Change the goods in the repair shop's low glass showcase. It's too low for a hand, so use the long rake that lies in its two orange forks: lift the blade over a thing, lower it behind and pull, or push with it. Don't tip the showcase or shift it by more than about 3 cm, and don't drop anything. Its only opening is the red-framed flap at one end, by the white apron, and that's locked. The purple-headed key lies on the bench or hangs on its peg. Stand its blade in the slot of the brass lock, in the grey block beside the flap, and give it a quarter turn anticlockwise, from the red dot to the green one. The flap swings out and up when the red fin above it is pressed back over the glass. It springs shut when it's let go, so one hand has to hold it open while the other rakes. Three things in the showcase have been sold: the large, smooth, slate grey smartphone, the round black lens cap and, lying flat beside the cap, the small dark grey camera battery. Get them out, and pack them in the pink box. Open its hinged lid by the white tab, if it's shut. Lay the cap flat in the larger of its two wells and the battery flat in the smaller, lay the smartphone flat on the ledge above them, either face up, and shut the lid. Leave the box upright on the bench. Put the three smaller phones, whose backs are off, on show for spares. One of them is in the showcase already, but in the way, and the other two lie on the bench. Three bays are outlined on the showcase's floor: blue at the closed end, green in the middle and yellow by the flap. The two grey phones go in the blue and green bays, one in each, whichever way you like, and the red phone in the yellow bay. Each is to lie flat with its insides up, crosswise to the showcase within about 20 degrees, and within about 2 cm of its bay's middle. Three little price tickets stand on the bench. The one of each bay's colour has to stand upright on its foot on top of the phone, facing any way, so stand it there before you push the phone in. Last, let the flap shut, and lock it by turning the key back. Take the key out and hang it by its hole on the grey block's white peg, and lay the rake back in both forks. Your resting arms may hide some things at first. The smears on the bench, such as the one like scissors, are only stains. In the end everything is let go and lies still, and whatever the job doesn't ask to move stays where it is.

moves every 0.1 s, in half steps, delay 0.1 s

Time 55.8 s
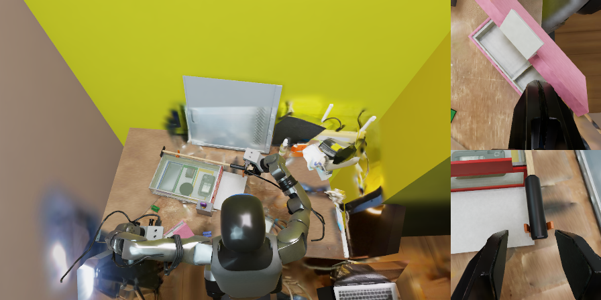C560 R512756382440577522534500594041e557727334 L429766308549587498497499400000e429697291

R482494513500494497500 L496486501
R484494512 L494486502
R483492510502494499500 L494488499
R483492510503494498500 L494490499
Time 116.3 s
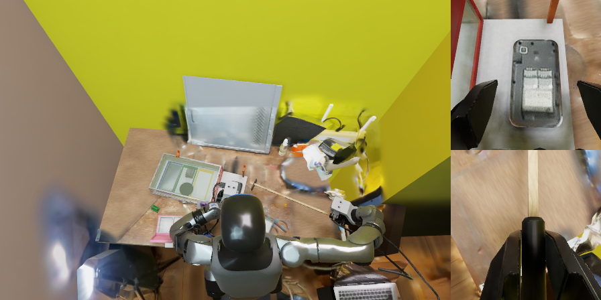C560 R594759330461590521547500588018e587696292 L501776362521570569596497474075e451745315

R504502492 L500510500
R504502495 L500510500
R502502496 L501512502
R502504493 L500514503
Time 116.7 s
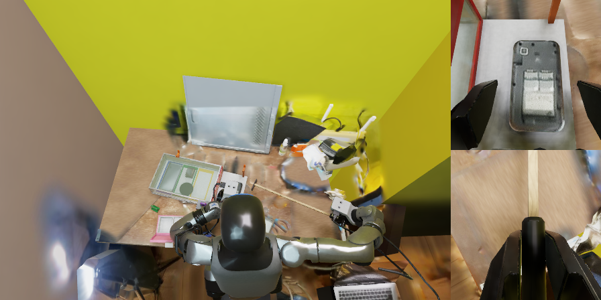C560 R594758329461590521547500588018e587696292 L501777362520570569596497474075e451746315

R502504493 L500514503
R502504493 L500510500
R502504493 L501510502
R502504493 L501512502
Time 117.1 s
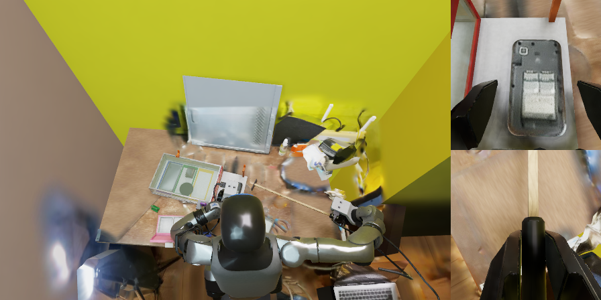C560 R594758329461590521547500588018e587696292 L501778363520570569597497474075e452746315

R502504493 L500514503
R502504493 L500514503
R502502496 L500514500
L500514500
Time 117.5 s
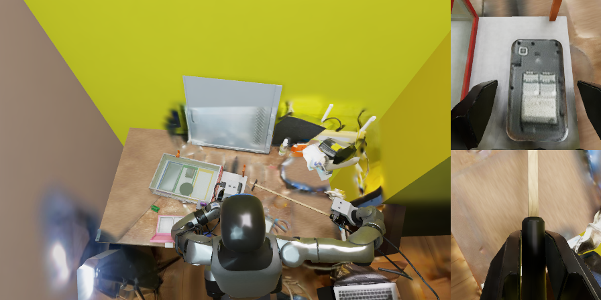C560 R594759329461590520548501588018e587696291 L501780364520570569597498474075e452746315

L499514498
L499516498
L499516496
L499514496
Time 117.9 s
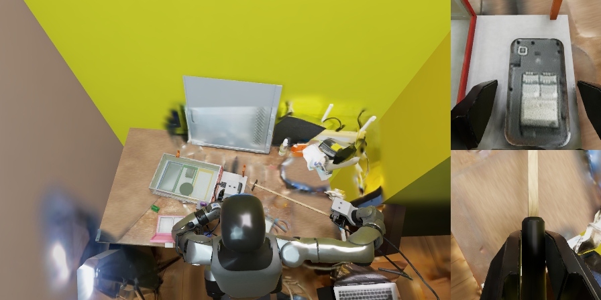C560 R595759329461590520548501588018e587696291 L502781364520569569597498474075e453746315

L499514496
L498514497
L498516497
L499516496
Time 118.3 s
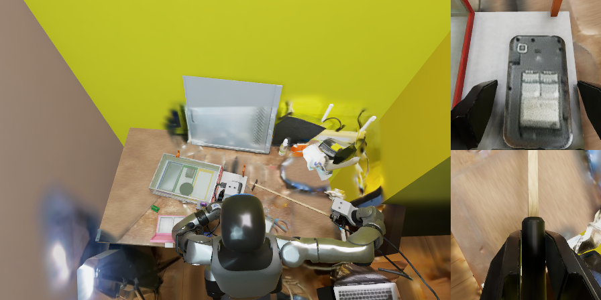C560 R595759329461590521548501588018e587696291 L502782364520569569596498474075e453747315

L499516496
L499514496
L498514497
L499516496
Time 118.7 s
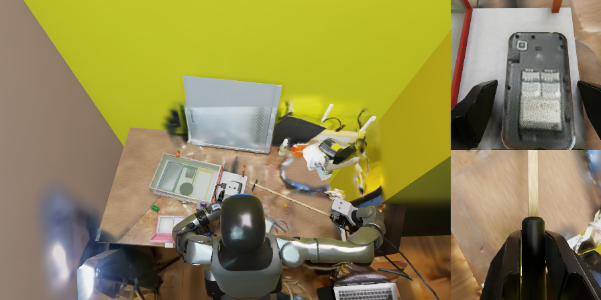C560 R595759329461590521548501588018e587696291 L502784364520569569597498474075e453747314

L498518494
L498520491
L500500500500500500500
L500500500
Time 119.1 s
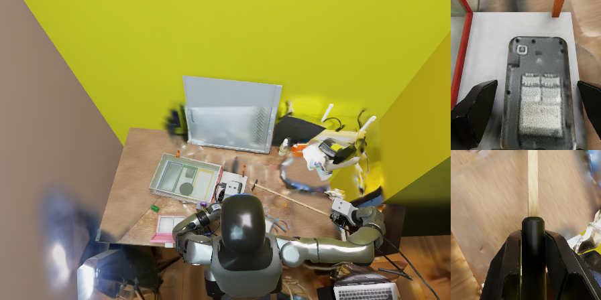C560 R595759329461590521548501588018e587696291 L502784365521568571597497474075e453747314

hold
hold
L500502497500500500460
L500502497500500500460
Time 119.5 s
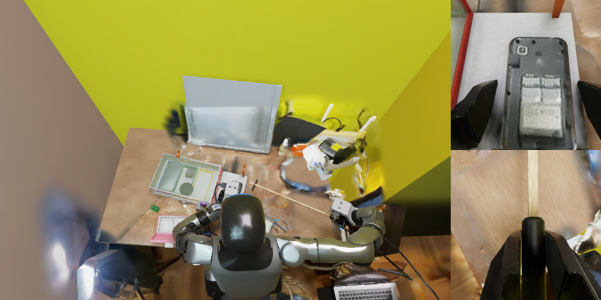C560 R595759329461590520548501588018e587696291 L502784365520568571597497474069e454747314

L500502497500500500460
L500502497500500500460
L500502497500500500460
L500502497498500501460
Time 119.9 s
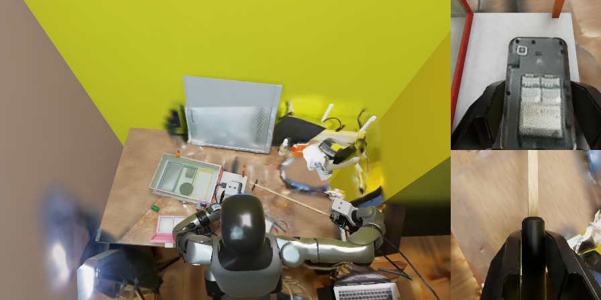C560 R595759329461590520548501588018e587696291 L502784365520568571597497475057e454747314

hold
hold
hold
hold
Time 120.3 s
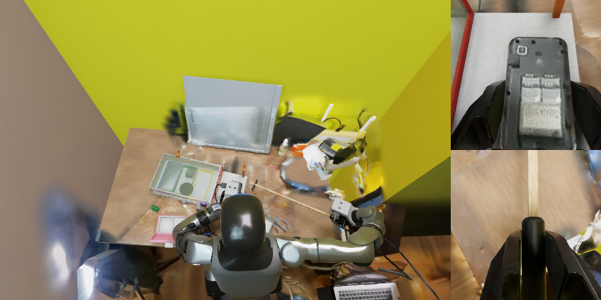C560 R595759329461590520548501588018e587696291 L502784365520568571597498475057e453747315

L500460500
L498418501
L492386503
L487382502
L477420502
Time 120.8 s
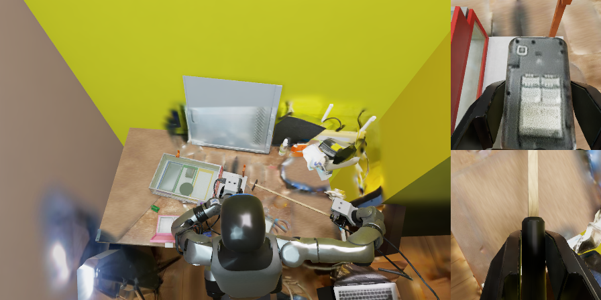C560 R595759329461590520548501588018e587696291 L501773366519568571597499475057e452744318

L475456504
L470480507
L471480512
L471478512500500497490e484490495
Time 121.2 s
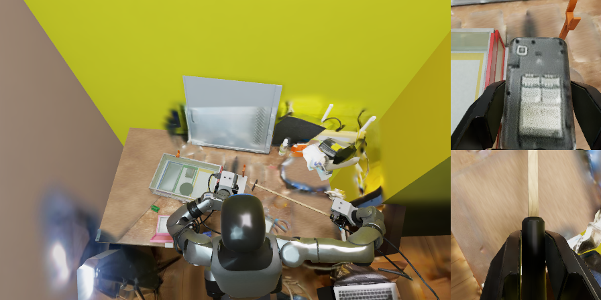C560 R595759329461590520548501588018e587696291 L496762366519568570597499474057e448739320

L471478512e485492494
L476482511
L471488512
L470494510499500498490
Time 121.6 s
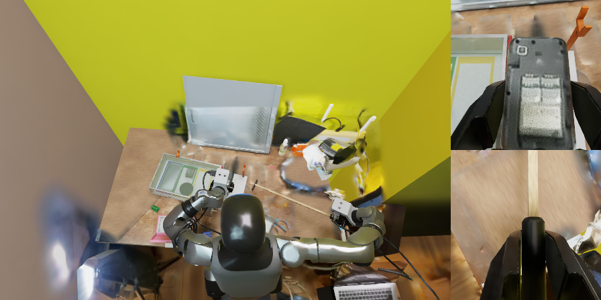C560 R595759329461590520548501588018e587696291 L492759368520568570596498474057e445737319

L464496512
L464496515
L465498514
L464496515
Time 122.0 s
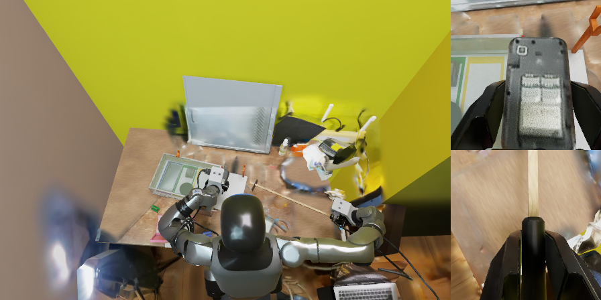C560 R595759329461590520548501588018e587696291 L487759369521569569596498472057e442735317

L461496514
L459494516500496500490e492498489
L459494516e493500490
L459494519
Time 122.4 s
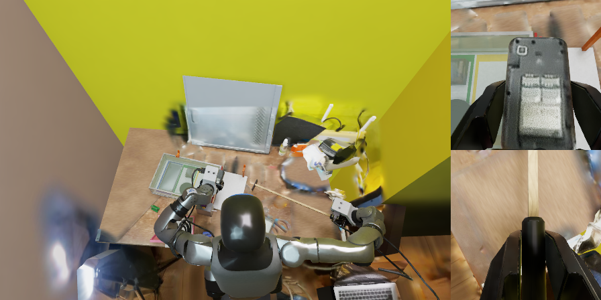C560 R595759329461590520548501588018e587696291 L482760370522570568596497472057e439734315

L456494518
L458496517
L461496514
L464494515
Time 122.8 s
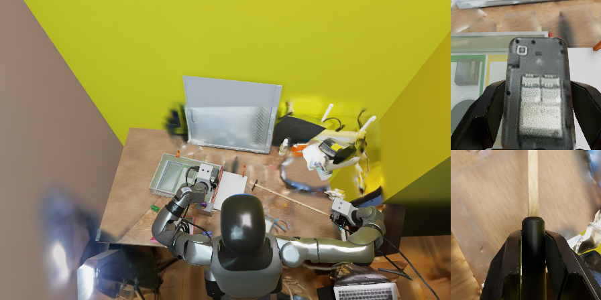C560 R595759329461590520548501588018e587696291 L476760372522570568596497472057e438733313

L468494514
L471498512501496502490e500504497
L473502510e502506496
L474504512
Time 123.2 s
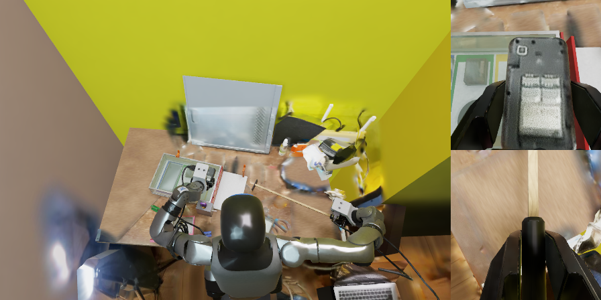C560 R595759329461590520548501588018e587696291 L473760373522571567596497472057e436732312

L472502513
L474502512
L476502511
L477500510
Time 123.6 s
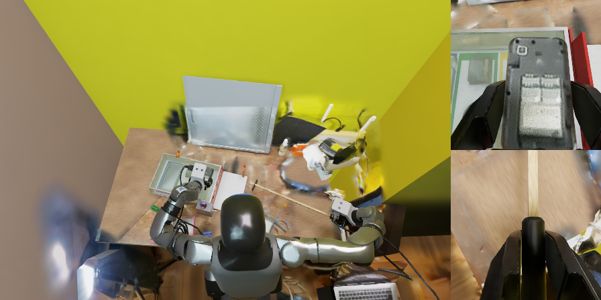C560 R595759329461590520548501588018e587696291 L470762373522571567596497472057e436733311

L480498510
L480498510
L480498510
L480500510
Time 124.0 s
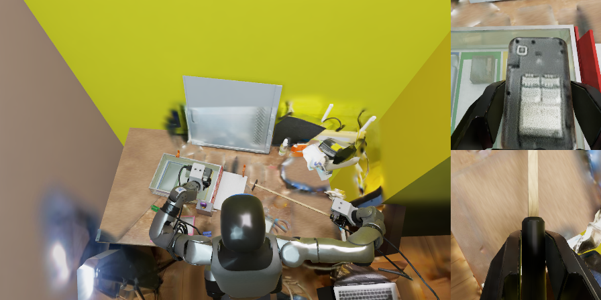C560 R595759329461590520548501588018e587696291 L469763374522571567596497472057e436733311

L480498510
L480500510
L480500507
L480500507
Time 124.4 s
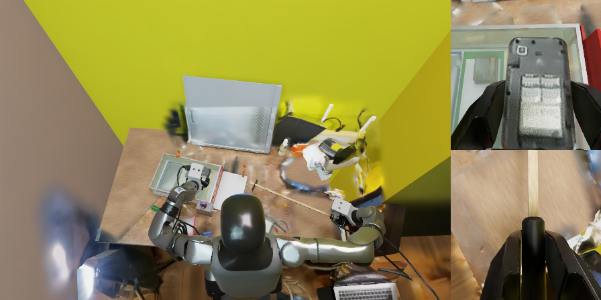C560 R595759329461590520548501588018e587696291 L467764374522571567596497472057e436732310

L480500507
L480500510
L483498508
L486496508
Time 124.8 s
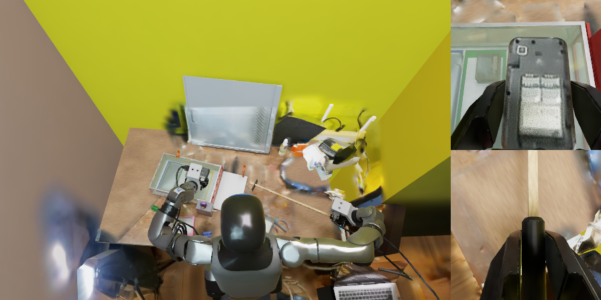C560 R595759329461590520548501588018e587696291 L466765375522571567596497472057e435732310

L488496507
L488494507
L489494506
L489494506
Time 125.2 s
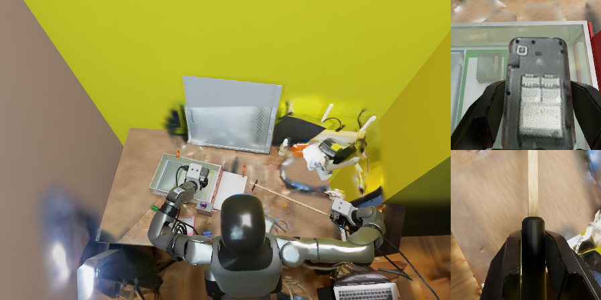C560 R595759329461590520548501588018e587696291 L465765375522571567596497472057e435732310

L489494506
L489492506
L489492506
L490492507
L490492507
L490492507
L490492507
L490492507
L490494507
L492494506
L492492506
L492494506
L494494505
L494494505
L494494505
L494494505
L494494505
L494494505
L494494505
L494494505
L494498505
L494502505
L494504505
L496508501
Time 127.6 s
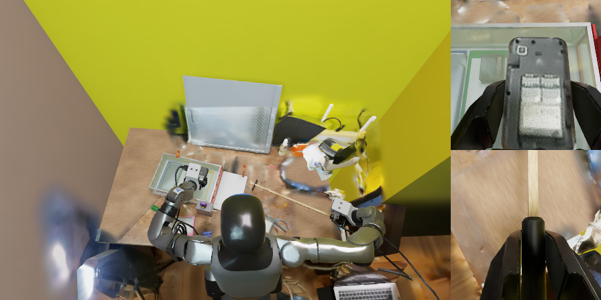C560 R595759329461590520548501588018e587696291 L464765375521570568596497473057e435732309

L496508501
L496508501
L497510502
L497508502
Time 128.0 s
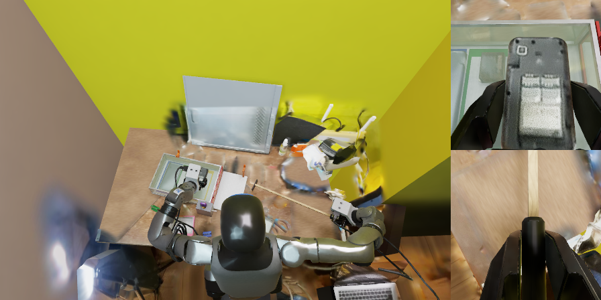C560 R595759329461590520548501588018e587696291 L464767375521570568596497473057e435733309

L497508502
L496510501
L497510500
L498508501
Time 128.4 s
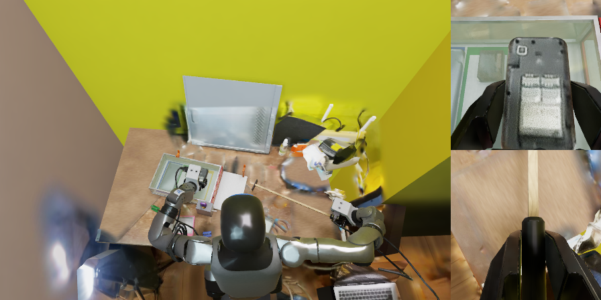C560 R595759329461590520548501588018e587696291 L464768375521570568596497473057e435733309

L498506501
L497508502
L497508502
L497508502
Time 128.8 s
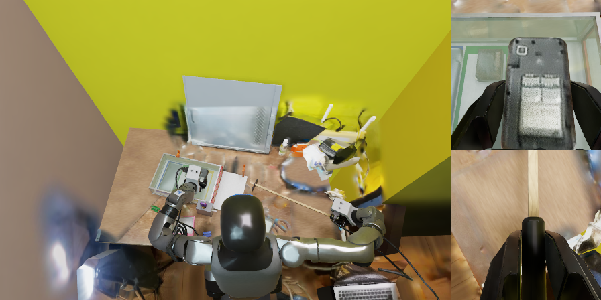C560 R595759329461590520548501588018e587696291 L464769375521570568596497474057e436734308

L497508500
L496510498
L496512498
L498514497
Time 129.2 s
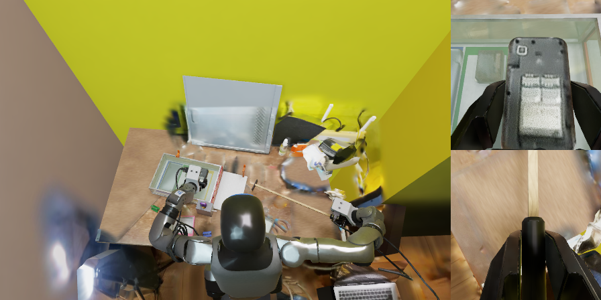C560 R595759329461590520548501588018e587696291 L464770376521569569596497474057e436734308

L500500500500500500490
L500500500
hold
hold
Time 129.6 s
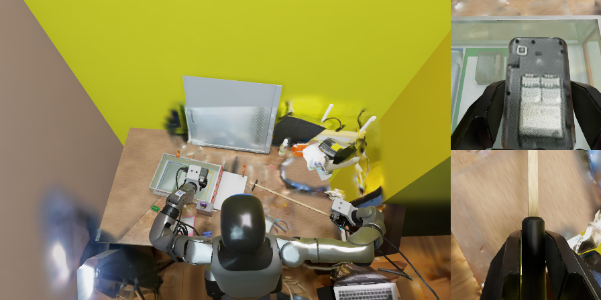C560 R595759329461590520548501588018e587696291 L464770376521569570596497474056e436734308

L499500498500500500514
L499500498500500500514
L500500500500500500512
hold
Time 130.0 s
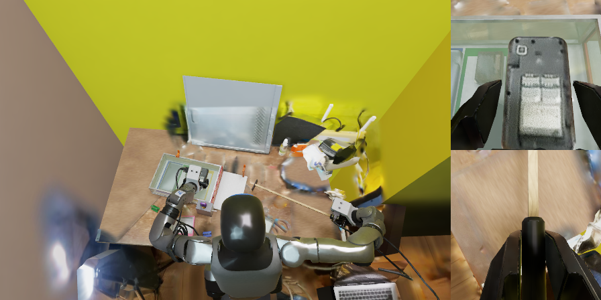C560 R595759329461590520548501588018e587696291 L464770376521569569596498474068e436734308

hold
hold
L500484500
L500470500
L499458498
